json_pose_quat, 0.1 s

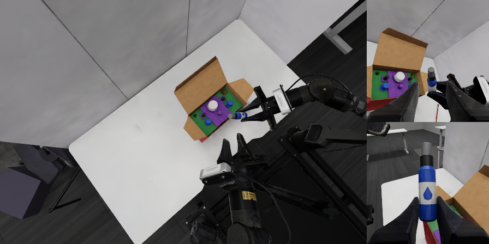R 265 -42 373, 34 91 -25, 93 -37 -5, 22. L 232 65 465, 72 -58 -38, -22 -71 67, 36. Camera 280 197 948, 15 -13 -98, -62 -78 1
{"right": {"position": [0.265, -0.042, 0.373], "rotation": [0.361, -0.662, -0.431, -0.495], "gripper": 0.022}, "left": {"position": [0.232, 0.065, 0.465], "rotation": [0.377, 0.830, 0.054, 0.408], "gripper": 0.036}}

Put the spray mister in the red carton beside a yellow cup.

{"right": {"position": [0.258, -0.035, 0.381], "rotation": [0.367, -0.648, -0.437, -0.505], "gripper": 0.000}}
